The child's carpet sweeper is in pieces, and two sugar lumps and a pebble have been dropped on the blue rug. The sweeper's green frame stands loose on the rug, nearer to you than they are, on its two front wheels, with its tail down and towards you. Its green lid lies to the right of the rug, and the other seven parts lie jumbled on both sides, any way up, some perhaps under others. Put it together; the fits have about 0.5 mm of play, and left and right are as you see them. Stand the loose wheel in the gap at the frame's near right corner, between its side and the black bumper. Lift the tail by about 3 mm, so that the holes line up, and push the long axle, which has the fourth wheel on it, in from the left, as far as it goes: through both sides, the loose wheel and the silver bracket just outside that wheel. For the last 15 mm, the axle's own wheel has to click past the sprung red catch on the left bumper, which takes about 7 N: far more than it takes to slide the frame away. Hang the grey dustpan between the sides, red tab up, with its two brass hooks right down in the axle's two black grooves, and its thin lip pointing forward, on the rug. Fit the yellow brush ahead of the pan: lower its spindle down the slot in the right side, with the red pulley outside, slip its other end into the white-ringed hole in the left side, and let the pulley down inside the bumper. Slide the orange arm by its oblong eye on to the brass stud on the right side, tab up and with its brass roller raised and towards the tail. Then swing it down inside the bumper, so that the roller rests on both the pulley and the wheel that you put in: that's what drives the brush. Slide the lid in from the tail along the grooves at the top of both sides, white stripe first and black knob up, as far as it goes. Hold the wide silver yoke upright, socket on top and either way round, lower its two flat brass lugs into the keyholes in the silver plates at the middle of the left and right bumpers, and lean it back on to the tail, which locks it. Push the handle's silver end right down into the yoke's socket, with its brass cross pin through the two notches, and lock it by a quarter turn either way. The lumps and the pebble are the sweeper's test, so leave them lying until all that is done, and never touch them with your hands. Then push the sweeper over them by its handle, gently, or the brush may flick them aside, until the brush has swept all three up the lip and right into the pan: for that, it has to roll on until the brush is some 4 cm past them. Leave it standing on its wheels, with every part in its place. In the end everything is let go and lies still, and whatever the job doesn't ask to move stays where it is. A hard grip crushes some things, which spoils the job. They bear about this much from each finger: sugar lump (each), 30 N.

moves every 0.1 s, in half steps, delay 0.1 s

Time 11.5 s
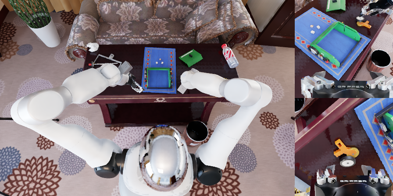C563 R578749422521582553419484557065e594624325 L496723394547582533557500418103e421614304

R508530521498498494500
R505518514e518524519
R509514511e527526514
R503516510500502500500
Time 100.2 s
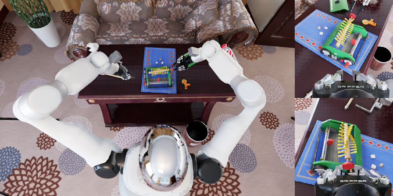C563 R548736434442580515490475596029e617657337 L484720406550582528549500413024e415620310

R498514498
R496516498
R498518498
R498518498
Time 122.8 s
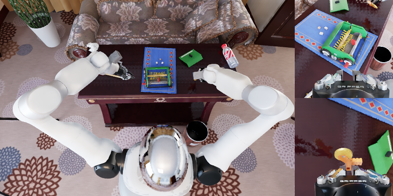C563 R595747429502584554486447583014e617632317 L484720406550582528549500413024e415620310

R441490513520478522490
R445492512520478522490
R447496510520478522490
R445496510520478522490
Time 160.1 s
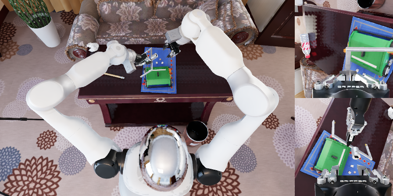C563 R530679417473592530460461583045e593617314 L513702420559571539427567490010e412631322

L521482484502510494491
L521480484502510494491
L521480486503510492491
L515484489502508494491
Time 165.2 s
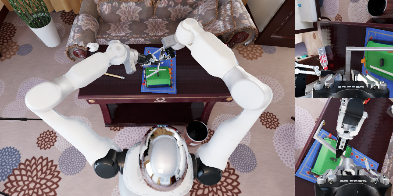C563 R527692422473592530462462584028e595622321 L523694413570563532432574503021e410635323

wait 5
L479482492
L460464481
L448458478496498498500
L446468474492496499500
L459504487484488495500
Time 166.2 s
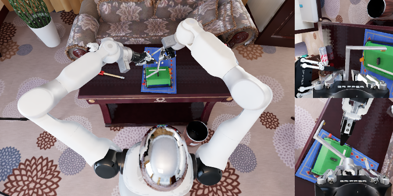C563 R527692422473592530462462584028e595622321 L517689410571563532433574502021e405635317

L476536498475482494500
L482558499469480494500
Re510508505 L482556501469480494500e495520516
R498490502512494505490e533508491 L484556503469480494500e495522518
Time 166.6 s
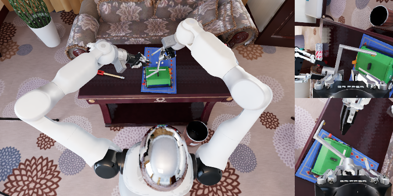C563 R527693422473592530462462584028e596622321 L509694409570566529438575479021e403636315

R494478504523490510490 L484552505469480492500
R500480500527488510490 L482552505469478494500
R496488498527486512490 L480554506470478496500
R498500498527486512490 L482554505469480494500
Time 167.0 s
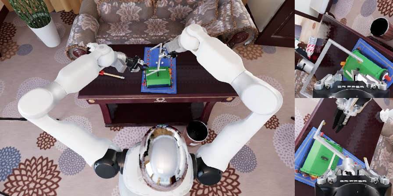C563 R526689424465584542459446574028e604623317 L506704410569568525447571454021e403639318

R498506498527486510490 L482554505469480494500
R498512496527486510490 L480556506469478494505
R500514498527486510490 L482554505471480494505
R502512496535462483490 L482556505469480494505
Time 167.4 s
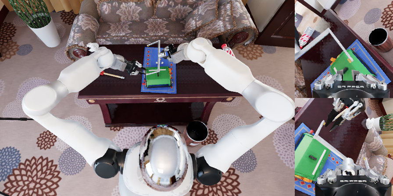C563 R526689425454570554458429556028e615627312 L503714411569569520459561432023e403642321

R500508494542440454490 L482556505469478494500
R500500498548436446490 L482554505470480496500
R500494502550436446490 L482554503469480494500
R502498500548434444490e492492497 L483552507471478494500
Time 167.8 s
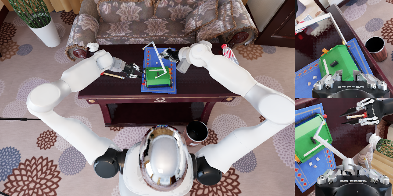C563 R526691424451567556423437508028e617628310 L500725412570570515473545415026e404645325

R500500500548434444490e494496500 L480554506469478494500
R502496504548434446490 L480554506469480494500
R500496502548434446490 L480556506469480494500
R498516506533454461490 L482554505469480494500
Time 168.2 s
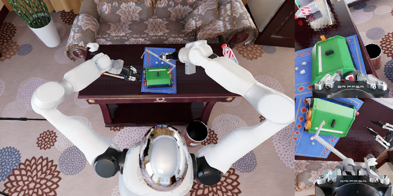C563 R526691424452568556415481450028e616627311 L496735412572569510489526404026e405649329

R495536506518472472490e468478507 L482554505469480494500
R497558508512480475490e455472510 L482554505472480496500
R503568508514480473490 L482554505472480496500
R502546504507488485490 L488532503482488497500
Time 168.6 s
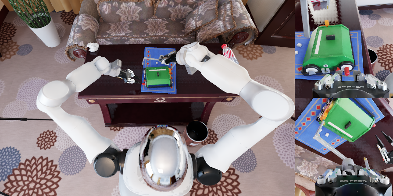C563 R526699425455570556427507432028e612625313 L493745413573568506504505400026e406654333

R498550500503492490490e477492512 L494514502494496500500
R496552504507490489490e473492514
R500552500503492490490
R500544500
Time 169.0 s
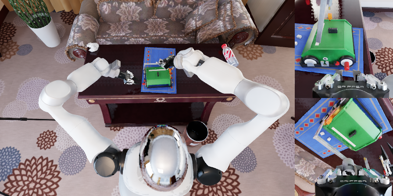C563 R526710426457572555433516427028e608625316 L492748413574567505507500400026e406656335

R498536502
R498534500
R498520500
R498516500
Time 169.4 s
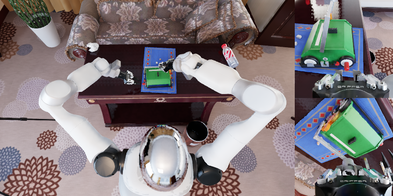C563 R526717426458572554434516427028e607626318 L492748413574568505507500400026e406656335

R498516502
R498518500
R498516500
R498514500
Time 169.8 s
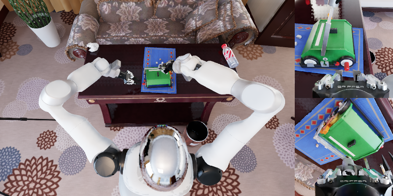C563 R526720426458572555434516427028e607627320 L492748413574568505507500400026e406656335

R498516500
R498512502
R498506502
hold
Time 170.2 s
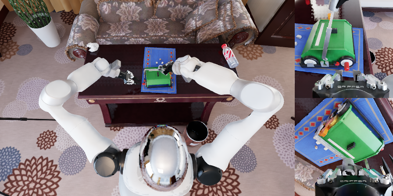C563 R526723426458572554434516427028e607628321 L492748413573568505507500400026e406656335

hold
hold
hold
hold
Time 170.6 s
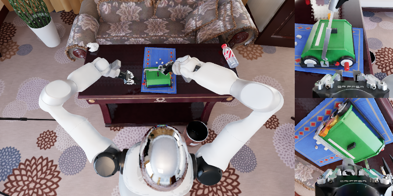C563 R526723426458572555434517427028e607628321 L492748413573568505507500400026e406656335

hold
R498504500
R496508500
R496510500500502498490
R496508500
R496508498
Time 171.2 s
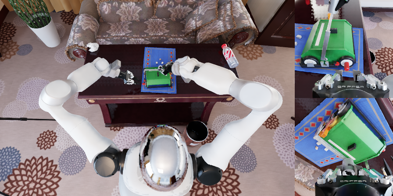C563 R526724427459572555433517428028e607628322 L492748413573568505507500400026e406656335

R498510500
R494506500
R492502499
R492502499500500496490
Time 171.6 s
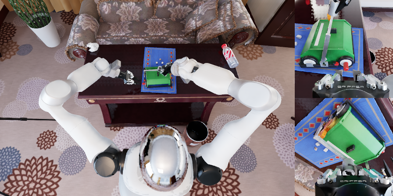C563 R525726426459572555433517428028e606629323 L492748413573568505507500400026e406656335

R492502499
R492502499500500494490
R496502500500500494490
R498502498
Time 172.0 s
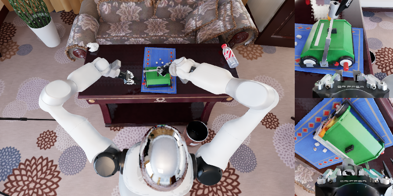C563 R523727426461574555434520428028e604628323 L492748413573568505507500400026e406656335

R502502496
R502502500494500498490
R500502506488500499490
R501500512486500499490
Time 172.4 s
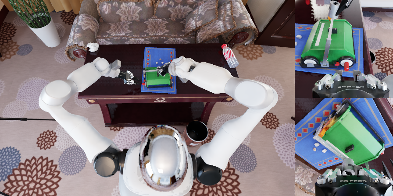C563 R523726426462576553434519427028e602628324 L492748413573568505507500400026e406656335

R501502514486500499490
R501502514486500499490
R499502514486502499490
R499502514488502499490
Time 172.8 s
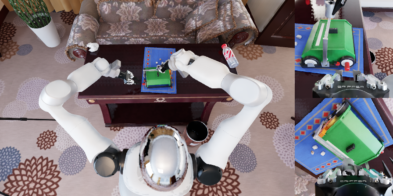C563 R523726429462581545435511425028e599628327 L492748413573568505507500400026e406656335

R499504512488500499490e467498515
R501506512488500499490e465500517
R501504514488500499490
R501502516488502501490
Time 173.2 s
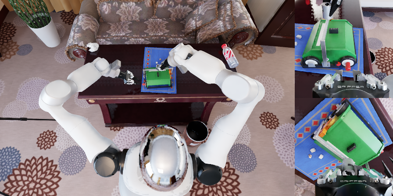C563 R523727430463585538435505424028e593629330 L492748413573568505507500400026e406656335

R501504516490502501490
R501508512494500498490
R501512508e477502510
R500508506498500500490e480498504
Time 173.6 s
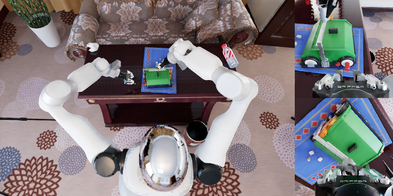C563 R523729432463587533435501424028e590631333 L492748413573568505507500400026e406656335

R502504502
hold
hold
hold
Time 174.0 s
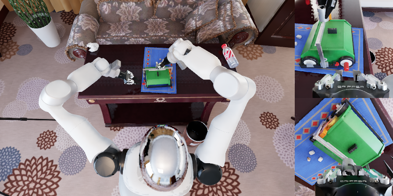C563 R523729433463587532435500424028e588630334 L492748413573568505507500400026e406656335

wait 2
L510510503
L520518504
L522520500500500498500
L518514501
L516512501
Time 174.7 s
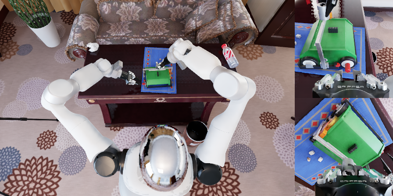C563 R523729433463587532435500424028e588630334 L495751415574568506508500400026e408657337

L518510501
L512506501
L512506501
L512508501
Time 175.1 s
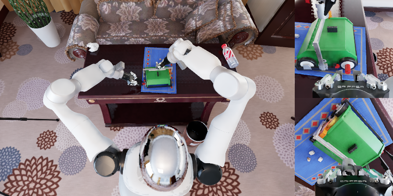C563 R523729433463587532435500424028e588630334 L497753415574567506508500400026e409658338

L514510499
L508504499500500498474
L506500500500500498474
L504498500500500500483
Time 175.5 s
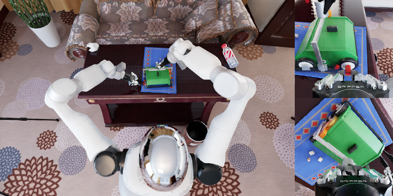C563 R523729433463587532435500424028e588630334 L499755415574567506508500400016e410658339

L502498500500500500487
L502500500500500500487
L504500500500500500487
hold
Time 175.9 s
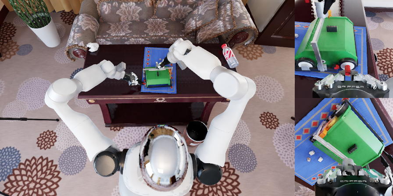C563 R523729433463587532435500424028e588630334 L499755415574567506508499400014e410658339

hold
hold
hold
R500500494506500500507
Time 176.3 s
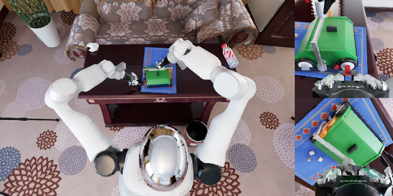C563 R523729433463587532435500424028e588630334 L499755415574567506508499400014e410658339

R501502488514500501500
R501502482516500503500
R500502478516500503500
R500502478516500501500
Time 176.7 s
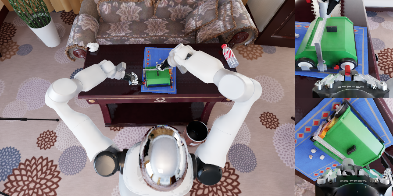C563 R523729432462583541434507425028e592628330 L499755415574567506509500400014e410658340

R498502478516500501500
R498504480516500501500
R498504480516498503500e535502485
R500504480516498503500e535506487
